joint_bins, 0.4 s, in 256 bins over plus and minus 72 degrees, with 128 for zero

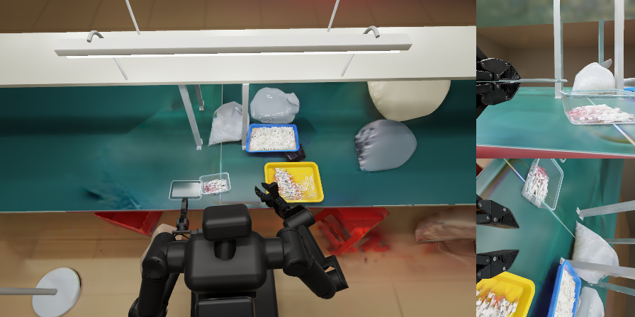R joints 26 -34 -2 -142 -30 49 3, 401 -172 141, 73 40 -56, 48 -88 -1, 36. L joints 39 17 -8 -109 -77 13 28, 350 247 92, 100 -1 0, 0 0 -100, 5. Camera -118 -42 1414, 48 -1 -88, -2 -100 0

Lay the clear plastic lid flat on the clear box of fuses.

116 128 139 136 131 127 129 83 121 122 111 130 120 146 124 0
